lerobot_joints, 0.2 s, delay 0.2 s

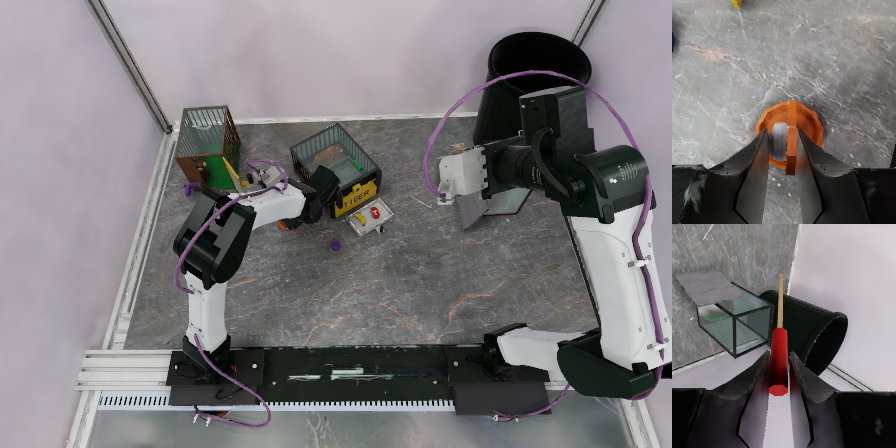R joints 18 72 106 -79 -6 -86, 267 -236 401, 65 33 -69, 68 16 72, 14. L joints -34 116 74 -36 -47 -75, 380 173 38, 52 53 -67, 72 -69 0, 19. Camera -176 1 949, 50 4 -86, 0 -100 -4
{"right_j1.pos": 18.4, "right_j2.pos": 71.8, "right_j3.pos": 106.2, "right_j4.pos": -79.0, "right_j5.pos": -6.0, "right_j6.pos": -86.4, "right_grip.pos": 16, "left_j1.pos": -33.8, "left_j2.pos": 115.8, "left_j3.pos": 73.5, "left_j4.pos": -36.5, "left_j5.pos": -46.9, "left_j6.pos": -75.2, "left_grip.pos": 23}

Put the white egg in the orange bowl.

{"right_j1.pos": 18.4, "right_j2.pos": 71.8, "right_j3.pos": 106.2, "right_j4.pos": -79.0, "right_j5.pos": -6.0, "right_j6.pos": -86.4, "right_grip.pos": 0, "left_j1.pos": -32.8, "left_j2.pos": 114.3, "left_j3.pos": 74.6, "left_j4.pos": -35.5, "left_j5.pos": -43.6, "left_j6.pos": -73.3, "left_grip.pos": 0}
